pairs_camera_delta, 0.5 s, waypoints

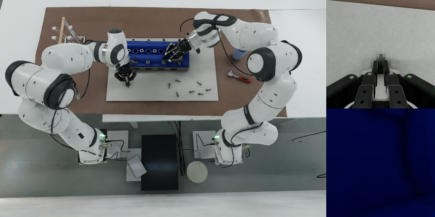R 13 -293 1167, -83 50 23, 45 86 -24, 27. L -219 -156 1220, 3 64 77, -99 10 -4, 12. Camera 1149, 0 -29 -96

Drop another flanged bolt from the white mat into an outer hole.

R: position x=+50 y=+14 z=-44 rotation rx=+20.7 ry=-4.0 rz=-19.0 grip=+1 | L: position x=+2 y=-44 z=-79 rotation rx=+17.4 ry=-10.2 rz=-4.5 grip=-12
